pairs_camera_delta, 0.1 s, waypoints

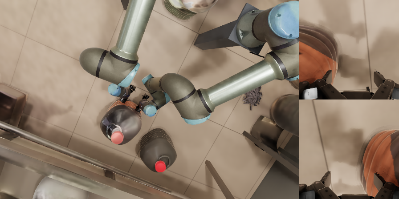R -76 13 1439, -27 -18 95, -53 85 1, 87. L -140 -33 1402, 24 9 97, 60 -80 -8, 87. Camera 1531, 5 22 -97

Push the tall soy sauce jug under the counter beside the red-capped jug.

R: position x=-6 y=+10 z=-9 rotation rx=-0.4 ry=-0.5 rz=-0.3 grip=+1 | L: position x=-7 y=+13 z=-8 rotation rx=-0.7 ry=-0.4 rz=+0.6 grip=+1
